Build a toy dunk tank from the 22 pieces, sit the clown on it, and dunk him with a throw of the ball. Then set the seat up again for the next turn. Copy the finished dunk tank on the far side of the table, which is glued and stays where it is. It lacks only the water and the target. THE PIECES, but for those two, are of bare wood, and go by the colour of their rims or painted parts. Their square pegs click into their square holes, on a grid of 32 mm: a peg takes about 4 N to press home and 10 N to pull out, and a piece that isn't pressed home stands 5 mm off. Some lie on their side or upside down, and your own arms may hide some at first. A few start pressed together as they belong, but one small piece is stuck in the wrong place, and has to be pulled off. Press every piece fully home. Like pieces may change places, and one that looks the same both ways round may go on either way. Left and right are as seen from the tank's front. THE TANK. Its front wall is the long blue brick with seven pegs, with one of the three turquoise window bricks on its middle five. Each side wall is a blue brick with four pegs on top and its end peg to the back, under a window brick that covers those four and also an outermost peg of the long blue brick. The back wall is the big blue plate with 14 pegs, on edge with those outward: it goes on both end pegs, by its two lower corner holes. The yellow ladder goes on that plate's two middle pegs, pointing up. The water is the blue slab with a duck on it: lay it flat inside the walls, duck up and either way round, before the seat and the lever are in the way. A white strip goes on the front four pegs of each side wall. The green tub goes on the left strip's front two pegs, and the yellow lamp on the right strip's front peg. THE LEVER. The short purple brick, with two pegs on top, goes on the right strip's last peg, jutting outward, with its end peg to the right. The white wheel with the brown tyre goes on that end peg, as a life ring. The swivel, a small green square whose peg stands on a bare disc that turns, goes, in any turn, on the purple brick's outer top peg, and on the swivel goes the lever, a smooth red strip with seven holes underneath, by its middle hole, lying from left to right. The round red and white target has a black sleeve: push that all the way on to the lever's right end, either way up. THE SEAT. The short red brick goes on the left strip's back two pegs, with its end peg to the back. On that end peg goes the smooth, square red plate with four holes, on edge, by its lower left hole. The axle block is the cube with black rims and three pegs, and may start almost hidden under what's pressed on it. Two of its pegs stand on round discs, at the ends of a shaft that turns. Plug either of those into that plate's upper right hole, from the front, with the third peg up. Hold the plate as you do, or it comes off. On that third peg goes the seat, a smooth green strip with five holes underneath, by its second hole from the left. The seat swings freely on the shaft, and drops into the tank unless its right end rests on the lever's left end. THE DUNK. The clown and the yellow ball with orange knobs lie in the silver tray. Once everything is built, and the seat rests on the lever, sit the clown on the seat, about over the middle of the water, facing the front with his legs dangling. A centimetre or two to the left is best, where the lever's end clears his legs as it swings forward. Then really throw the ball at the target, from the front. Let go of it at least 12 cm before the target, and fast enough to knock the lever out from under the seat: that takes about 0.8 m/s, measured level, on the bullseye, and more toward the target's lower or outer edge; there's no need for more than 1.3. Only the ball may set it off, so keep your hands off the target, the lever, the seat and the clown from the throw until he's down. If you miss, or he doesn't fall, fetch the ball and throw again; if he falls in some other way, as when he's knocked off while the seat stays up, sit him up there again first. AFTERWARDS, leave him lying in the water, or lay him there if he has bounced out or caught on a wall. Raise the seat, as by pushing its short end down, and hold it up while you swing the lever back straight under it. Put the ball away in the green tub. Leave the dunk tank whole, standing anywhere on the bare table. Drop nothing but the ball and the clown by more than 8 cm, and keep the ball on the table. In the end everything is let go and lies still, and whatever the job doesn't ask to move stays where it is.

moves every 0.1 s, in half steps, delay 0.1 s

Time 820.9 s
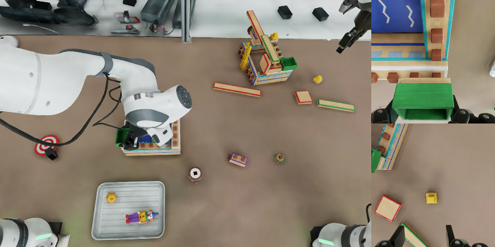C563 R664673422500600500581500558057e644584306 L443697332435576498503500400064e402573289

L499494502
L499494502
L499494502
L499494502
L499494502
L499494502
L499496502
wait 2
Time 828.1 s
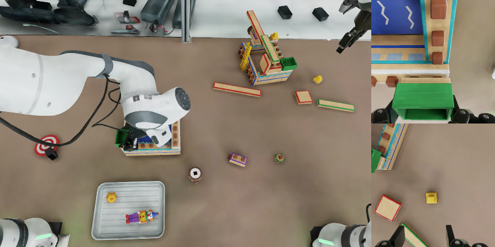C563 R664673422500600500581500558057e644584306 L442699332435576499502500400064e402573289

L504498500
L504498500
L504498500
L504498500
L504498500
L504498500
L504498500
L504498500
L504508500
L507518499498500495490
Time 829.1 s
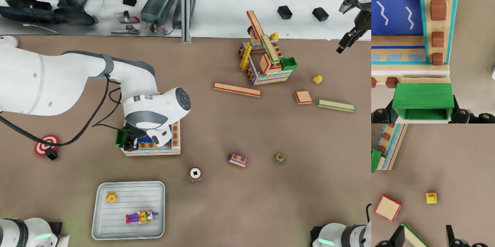C563 R664673422500600500581500558057e644584306 L442699332435576499502500400064e402574290

L508528497499500493490
L509540495498500490490
L512550494497500488490
L512558494496498485490
L512556494497500488490
L510550494497500488490
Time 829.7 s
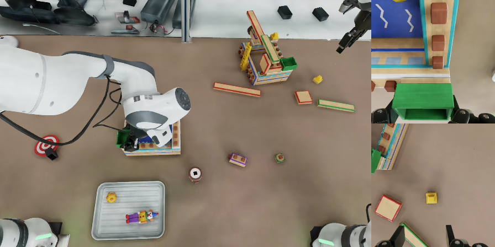C563 R664673422500600500581500558057e644584306 L442701332435576498503500400064e403574290

L500500500500500500490
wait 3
L504512497
L506522496497500496490
L510532494
L513544491495500496490
L516554490494500495490
L519566487493500492490
L515564487493500492490
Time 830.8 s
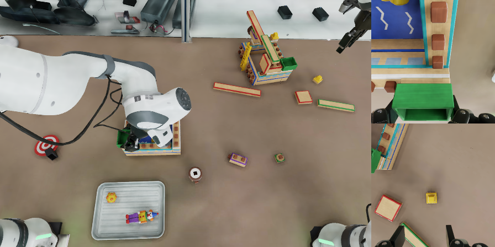C563 R664673422500600500581500558057e644584306 L443701332435576498503500400064e403575291

L513564486493500492490
L513564486493500492490
L513564486493500492490
L510548489495500496490
L506532492496500498490
L501516494497502501490
L497500496500502504490
L496500498
L496500498
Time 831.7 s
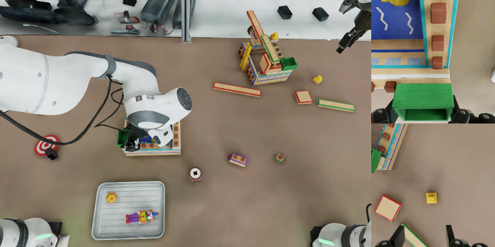C563 R664673422500600500581500558057e644584306 L443701332435576498503500400064e403575291

L496500498
L495500497
L495500497
L495500497
L495500497
L495500497
L495500497
L496500498
L496500498
L496500498
L496500498
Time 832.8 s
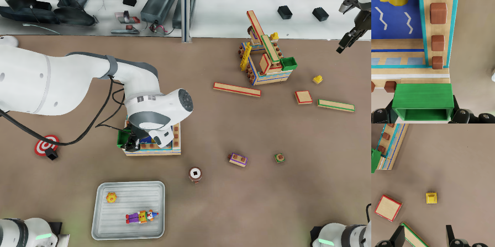C563 R664673422500600500581500558057e644584306 L443701332434575498502500400064e404575291

L496500498
hold
L498500499
L498500499500500500524
L498500499500500500524
L500500500500500500524
L500500500500500500520
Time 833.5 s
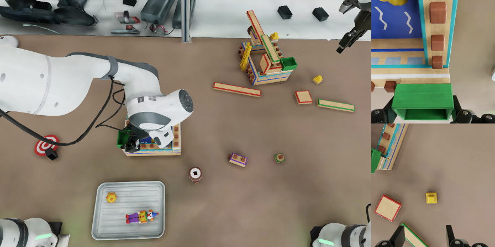C563 R664673422500600500581500558057e644584306 L443701332433574498502499400074e404576291

L501498503501498498507
L499496506
L500496509
L499496511
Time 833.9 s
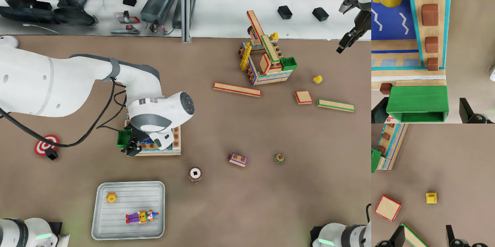C563 R664673422500600500581500558057e644584306 L443701331433574498501499400088e405576291

L499496511
L500496509
L500496509
L500494509
L501494507
L501494507
L501494507
L501494507
L501494507
L501496507
L502496505
L501496503
hold
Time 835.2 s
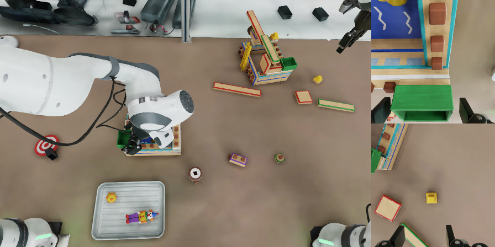C563 R664673422500600500581500558057e644584306 L443701332433574498502500400088e404576291

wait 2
R500524500 L518476500
R500546500 L538456500
R502582501500498500500 L534428527507492490500
R502610505 L524406552510484483500
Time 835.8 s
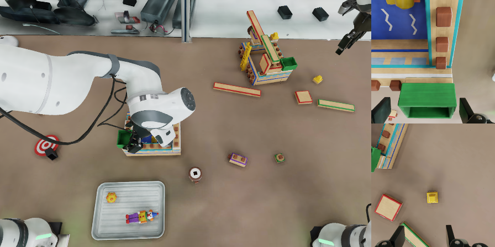C563 R664676421500600499581501558057e644584306 L445699334434575499503501400088e404575291

R502626510503496499500 L494406577520468467500
R503632512 L465410596527454458500
R502618514 L445424600530444448500
R502602514 L433438592530440446500
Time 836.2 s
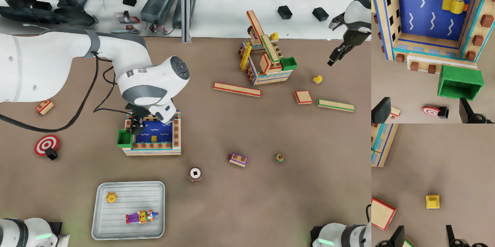C563 R664692420500600499581501558057e644587308 L447686348446584499519511402088e398570288

R504576515 L433446579526438446500
R504558515 L438452570522436449500
R504536515 L443452568519438451500
R504522515 L448452571514440451500
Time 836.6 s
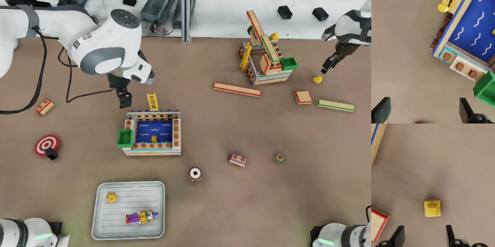C563 R664703420500600499581501558057e645592311 L438677365473596499552513416088e386563282

R504514515 L454456567511448459500
R504512515 L458458564506456465500
R504512515 L469468545503468475500
R504512515 L483474536501478480500
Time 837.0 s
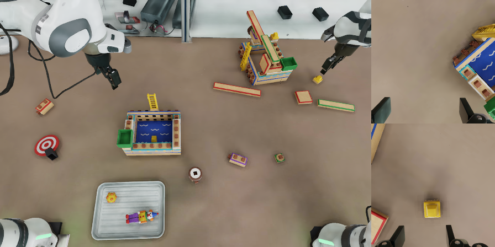C563 R664704420500600499581501558057e645592311 L430671378493600500575505434088e380561279

R503512512 L498480519500488487500
R504512511 L507486508500494491500
R503508508 L512492499499498493500
R503502508 L511496496
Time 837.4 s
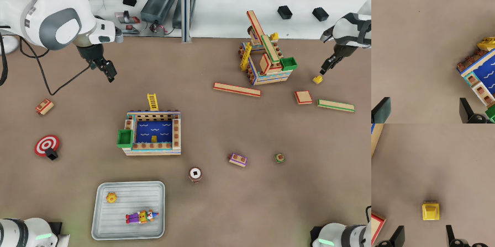C563 R664705421500600500581500559057e645593312 L427668382498600500579502439088e379561279

R503500508 L511496496
R503500508 L509496495
R503500508 L509496495
R503500508 L509496495
R501500507 L509496495
R502500505 L509496495
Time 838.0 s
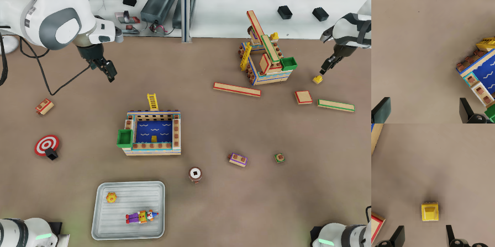C563 R664705422500600500580500559057e645593312 L427668382498600500580501440088e379561279

R502502505 L508496497
R501502503 L504496497
L501496498
hold
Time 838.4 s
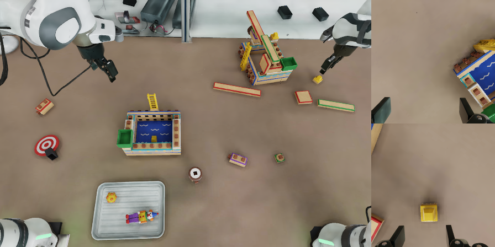C563 R664705422500600500580500560057e645593312 L428668381500600499580500441088e379561279

hold
hold
hold
hold
hold
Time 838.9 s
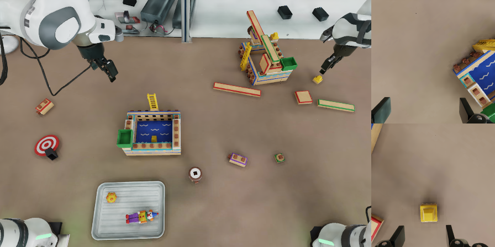C563 R664705422500600500580500560057e645593312 L429668381500600500580499440088e379561279

hold
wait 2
R500518500497498501500
R500538500
R502558501
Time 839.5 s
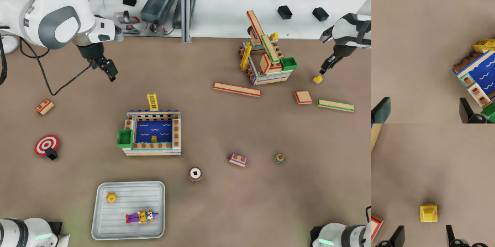C563 R664706422500600500580500560057e645594313 L429668381501600500580499440088e379560279

R501566503
R503562508
R502552510
R502540510
